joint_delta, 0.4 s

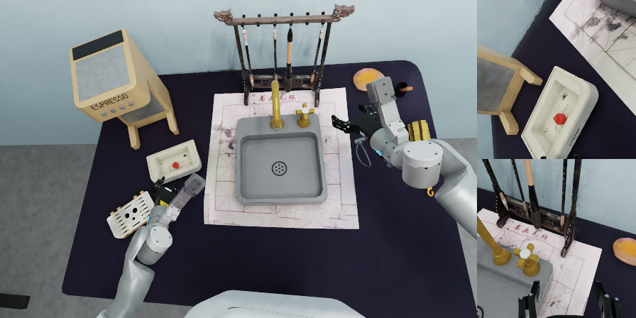R joints 33 59 -43 -113 75 35 -23, 530 -176 190, 76 33 -56, 41 -91 1, 72. L joints 38 38 -3 -131 12 50 0, 347 369 71, 74 25 -62, -33 -68 -66, 35. Camera 156 -4 860, 33 17 -93, 7 -99 -16

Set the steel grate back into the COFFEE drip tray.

R500500500500500500500501 L537447411495276468617501
